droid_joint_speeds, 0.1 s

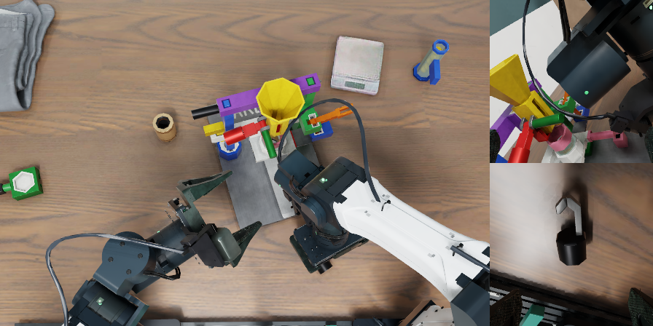R joints 42 90 56 -68 -5 12, 145 -106 84, -22 -9 -97, 47 -88 -3, 68. L joints -34 33 10 21 23 33, 198 45 241, 56 -82 -4, -71 -46 -53, 90. Camera 22 38 925, 33 0 -95, 0 -100 0

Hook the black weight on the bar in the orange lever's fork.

[0.04, 0.09, -0.04, 0.03, 0.01, -0.08, 0.24, 0.00, 0.00, 0.00, 0.00, 0.00, 0.00, 0.00]
